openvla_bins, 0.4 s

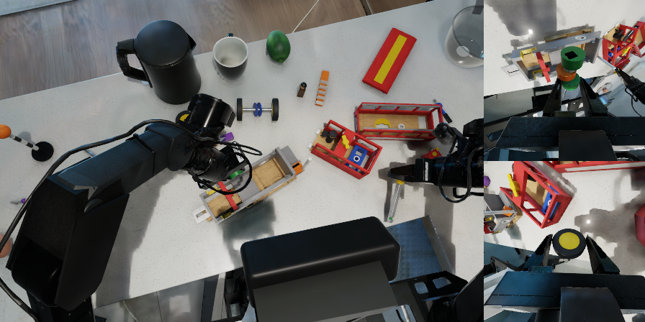R 377 30 750, -46 5 89, 89 11 45, 60. L -13 24 676, 40 20 89, 82 -51 -26, 30. Camera 816, 0 -27 -96

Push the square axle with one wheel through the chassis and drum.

120 138 122 139 129 89 46 173 125 138 132 157 117 0
